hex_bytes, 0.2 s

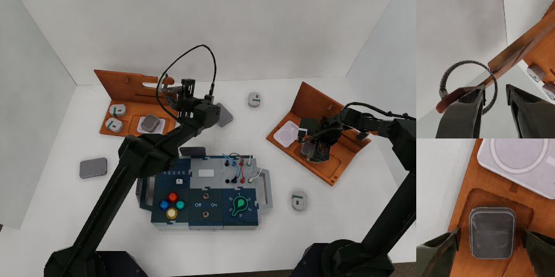R 340 838 384, -13 99 5, 37 0 93, 68. L -163 746 565, -78 27 57, -17 78 -61, 21. Camera 871, -2 89 46, 100 2 0

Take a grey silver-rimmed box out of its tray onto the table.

8008008008008008000AF7FA7FF813800800800BC3
